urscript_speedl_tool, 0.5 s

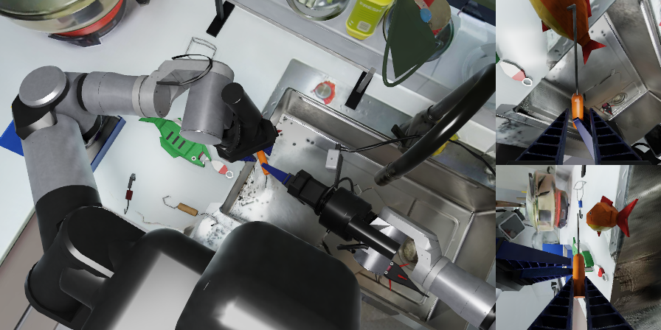R 41 918 177, -74 28 61, 31 95 -6, 16. L 28 904 199, 31 95 -6, 90 -27 35, 31. Camera 1203, 0 98 19, 100 0 0

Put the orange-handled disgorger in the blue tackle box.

speedl(in_tool([0.000, 0.000, 0.000, 0.00, 0.00, 0.00]), a=5) # right
rq_move(255) # right
speedl(in_tool([0.000, -0.001, 0.018, 0.00, 0.00, 0.00]), a=5) # left
rq_move(190) # left
